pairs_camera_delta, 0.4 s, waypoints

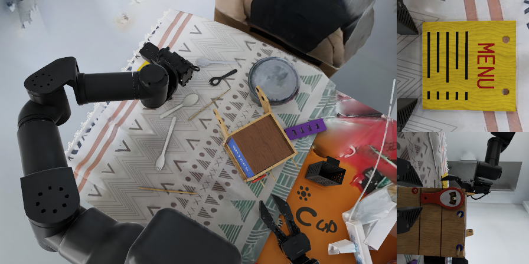R 213 212 937, -49 -85 20, 87 -48 8, 33. L -71 -161 1097, 1 20 98, 64 -76 15, 95. Camera 1035, 0 -21 -98

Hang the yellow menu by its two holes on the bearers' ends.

R: position x=+0 y=+0 z=+0 rotation rx=-0.1 ry=+0.1 rz=+0.0 grip=+1 | L: position x=-24 y=-15 z=+9 rotation rx=-0.2 ry=+0.1 rz=+0.8 grip=+1
